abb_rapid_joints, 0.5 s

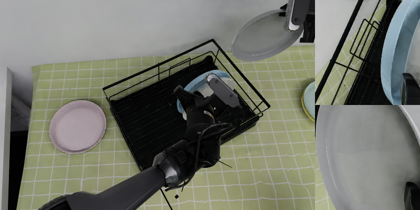R joints -5 109 -121 20 67 -96, 500 -276 325, 64 23 -74, 77 -11 63, 9. L joints -59 109 -85 55 44 -42, 360 -61 185, 76 -15 -63, -54 -69 -48, 15. Camera 89 66 732, 42 -4 -91, -8 -100 0
T_ROB_R: MoveAbsJ [-4.7,109.2,-120.9,19.8,67.4,-95.8], vmax, fine, tool0;
T_ROB_R: g_MoveTo 8.8;
T_ROB_L: MoveAbsJ [-58.7,109.0,-84.6,55.3,44.4,-41.6], vmax, fine, tool0;
T_ROB_L: g_MoveTo 14.9;

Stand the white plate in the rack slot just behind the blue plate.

T_ROB_R: MoveAbsJ [-4.7,109.2,-120.8,19.8,67.4,-95.8], vmax, fine, tool0;
T_ROB_R: g_MoveTo 0.0;
T_ROB_L: MoveAbsJ [-56.3,111.6,-86.1,55.6,41.6,-40.8], vmax, fine, tool0;
T_ROB_L: g_MoveTo 13.7;
